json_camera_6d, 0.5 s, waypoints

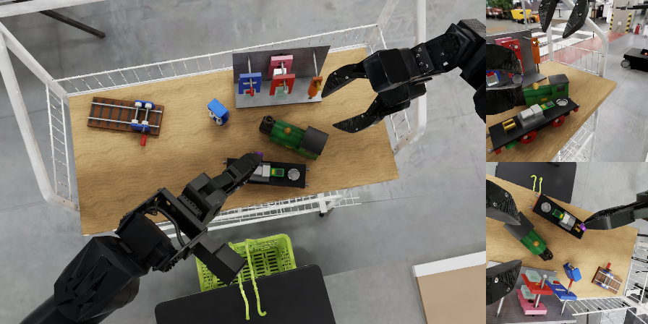R 156 -92 814, -58 27 77, -35 -93 6, 51. L 21 0 828, 63 -46 63, -33 57 75, 17. Camera 979, 0 -23 -97
{"right": {"position": [0.156, -0.092, 0.814], "rotation": [-0.738, 0.234, -0.633, -0.349, -0.935, 0.062], "gripper": 0.051}, "left": {"position": [0.021, 0.000, 0.828], "rotation": [0.703, 0.681, -0.204, -0.334, 0.570, 0.750], "gripper": 0.017}}

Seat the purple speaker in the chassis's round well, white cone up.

{"right": {"position": [0.173, -0.089, 0.838], "rotation": [-0.883, -0.128, -0.452, 0.047, -0.981, 0.187], "gripper": 0.062}, "left": {"position": [0.051, 0.005, 0.839], "rotation": [0.789, 0.454, -0.415, -0.264, 0.860, 0.438], "gripper": 0.000}}
